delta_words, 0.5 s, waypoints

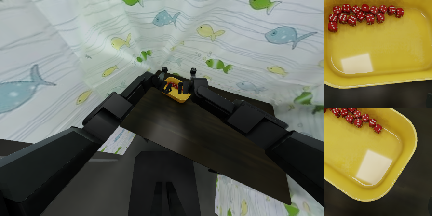R 172 450 390, 3 86 51, 100 0 -5, 99. L 22 486 446, 49 80 33, 74 -18 -65, 99. Base. Camera 598, 0 87 50, 100 0 0

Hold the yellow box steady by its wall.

R tipaway 0 L close 1 B523492517
